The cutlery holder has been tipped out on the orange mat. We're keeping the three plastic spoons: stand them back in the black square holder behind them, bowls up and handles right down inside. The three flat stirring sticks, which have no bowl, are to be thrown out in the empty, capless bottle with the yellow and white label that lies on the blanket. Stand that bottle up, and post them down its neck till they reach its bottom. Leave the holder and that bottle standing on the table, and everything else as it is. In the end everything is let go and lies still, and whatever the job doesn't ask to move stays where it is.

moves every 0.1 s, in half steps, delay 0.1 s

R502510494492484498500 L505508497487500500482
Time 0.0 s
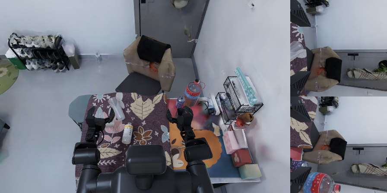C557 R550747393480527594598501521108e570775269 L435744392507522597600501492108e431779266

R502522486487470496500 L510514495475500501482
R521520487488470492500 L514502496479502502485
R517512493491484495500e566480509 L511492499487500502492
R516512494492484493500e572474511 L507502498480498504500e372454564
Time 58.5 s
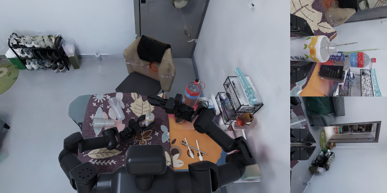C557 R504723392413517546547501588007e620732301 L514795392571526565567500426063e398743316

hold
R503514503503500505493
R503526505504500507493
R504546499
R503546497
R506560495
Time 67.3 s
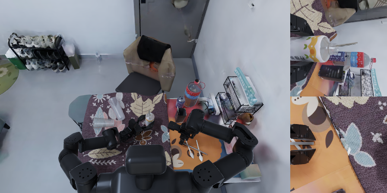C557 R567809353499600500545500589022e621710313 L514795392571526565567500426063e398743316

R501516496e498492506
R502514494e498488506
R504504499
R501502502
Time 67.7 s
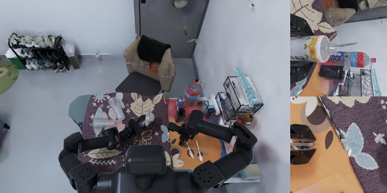C557 R567812353499600500545500589022e620710313 L514795392571526565567500426063e398743316

R500504500
R498504499
R501506498
R501506498
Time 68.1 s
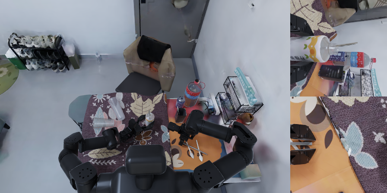C557 R567812353499600500545500589022e620709313 L514795392571526565567500426063e398743316

R501506496e498488506
R499506496e498488506
R500500500
hold
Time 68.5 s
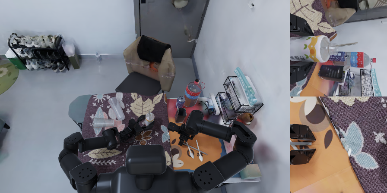C557 R567813353499600500545500589022e620708314 L514795392571526565567500426063e398743316

hold
hold
R501500498500500500477
R501500498500500500477
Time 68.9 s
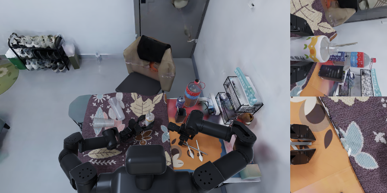C557 R567812353499600500545500589015e620708314 L514795392571526565567500426063e398743316

R501500498500500500485
R501502498500500500493
R501502498500500500493
R501500498500500500493
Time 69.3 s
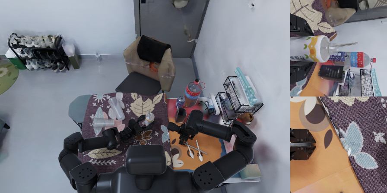C557 R567812353499600500545500589007e620707314 L514795392571526565567500426063e398743316

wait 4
R500468500
R498434501
R480410525509500513493
R464406535514500523493
R456408541519502529493
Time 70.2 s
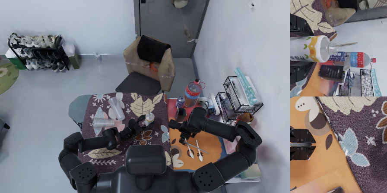C557 R564798354492600502545502589007e623704310 L514795392571526565567500426063e398743316

R447412545520502531493
R449414543519502533493
R448412541519502533493
R450412541519502533493
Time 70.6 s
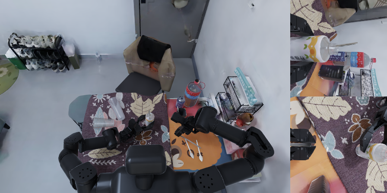C557 R553781361469594514546502589007e628701300 L514795392571526565567500426063e398743316

R446414540519500533493
R450414541519502533493
R449414539519502533493
R451414539519502533493
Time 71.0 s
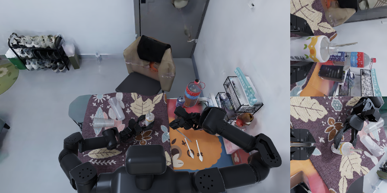C557 R541764369447581526546502589007e630700293 L514795392571526565567500426063e398743316

R447416536519500533493
R449416537517500532493
R452418536517502532493
R452418536517502532493
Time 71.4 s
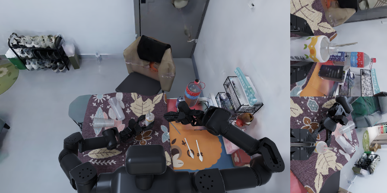C557 R530747377430561536546501589007e631700290 L514795392571526565567500426063e398743316

R450422535517502532493
R450422535517502532493
R448424533516500532493
R448424534516500532493
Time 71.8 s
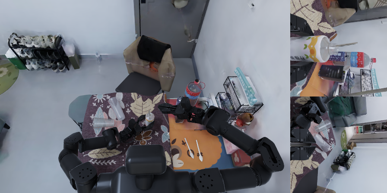C557 R521732383419541543547501588007e631701291 L514795392571526565567500426063e398743316

R446424534517500532493
R455456524511500524493
R468490517505500512493
R475502513502500507493
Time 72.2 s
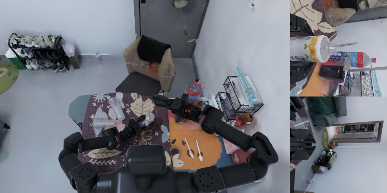C557 R511720389414520546547501588007e629702296 L514795392571526565567500426063e398743316

R480498511505500506493e492518520
R483500507503500505493e493518517
R485500508503498505493
R485496508503498505493
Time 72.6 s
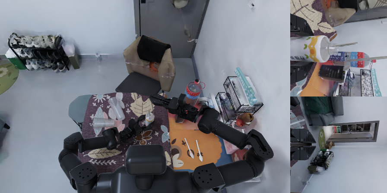C557 R507720391413515547547501588007e627705300 L514795392571526565567500426063e398743316

R485496508503500505493
R486498506
R493500504
R497498503
